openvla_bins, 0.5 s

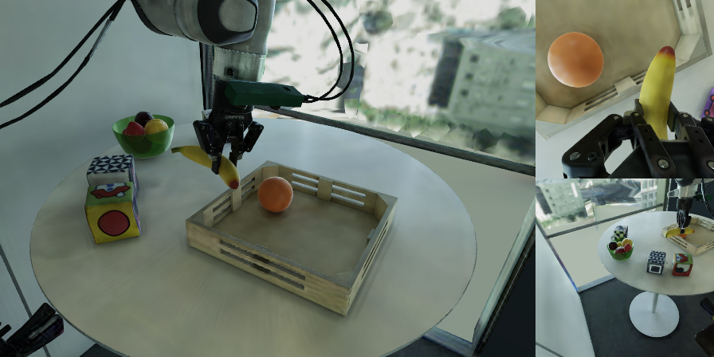R -84 -23 698, -17 91 39, -82 8 -56, 31. Camera 432, 2 -87 -49

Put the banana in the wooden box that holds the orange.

194 161 78 129 123 125 0
